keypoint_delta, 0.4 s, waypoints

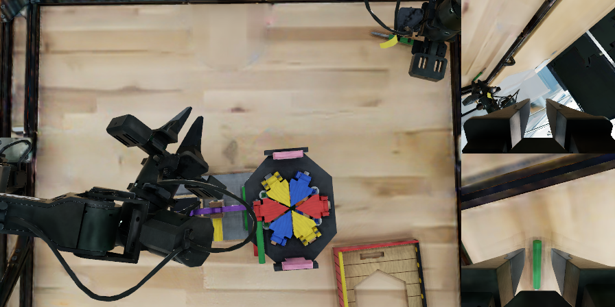R 348 846 266, 1 100 0, -24 0 -97, 29. L -78 628 85, 38 35 85, -64 -57 52, 20. Camera 870, -3 100 5, 100 3 0

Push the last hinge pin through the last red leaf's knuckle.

R500508500501500496502500504 L500500500497497502503503498
